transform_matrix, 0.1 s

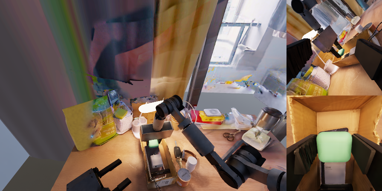R 579 -54 79, 27 5 -96, 18 -98 0, 53. L 374 76 173, 61 -79 5, -46 -40 -79, 72. Base. Camera 123 1 688, 82 -1 -57, -1 -100 0
right matrix: 0.945 0.180 0.274 0.579 0.173 -0.984 0.050 -0.054 0.278 0.000 -0.961 0.079; gripper: 0.053
left matrix: -0.644 -0.455 0.615 0.374 -0.468 -0.401 -0.787 0.076 0.605 -0.795 0.045 0.173; gripper: 0.072
base: 0.000 0.000 0.000

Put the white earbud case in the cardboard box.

right matrix: 0.945 0.180 0.274 0.579 0.173 -0.984 0.050 -0.055 0.278 0.000 -0.961 0.073; gripper: 0.013
left matrix: -0.644 -0.455 0.615 0.374 -0.468 -0.401 -0.788 0.076 0.605 -0.795 0.045 0.173
base: 0.000 0.000 -0.001
